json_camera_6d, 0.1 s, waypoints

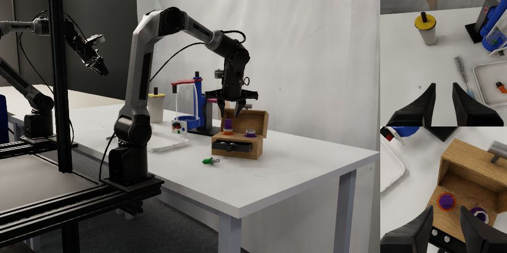R 127 -45 1268, -3 75 66, 100 0 5, 38. L -340 -216 1531, 52 65 56, 59 19 -78, 25. Camera 349, 0 -98 -20
{"right": {"position": [0.127, -0.045, 1.268], "rotation": [-0.040, -0.659, 0.752, 0.999, -0.004, 0.049], "gripper": 0.038}, "left": {"position": [-0.340, -0.216, 1.531], "rotation": [0.612, -0.739, 0.282, 0.594, 0.194, -0.781], "gripper": 0.025}}

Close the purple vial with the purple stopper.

{"right": {"position": [0.127, -0.032, 1.281], "rotation": [-0.037, -0.660, 0.751, 0.999, -0.008, 0.043], "gripper": 0.038}, "left": {"position": [-0.340, -0.215, 1.530], "rotation": [0.610, -0.742, 0.277, 0.593, 0.196, -0.781], "gripper": 0.026}}
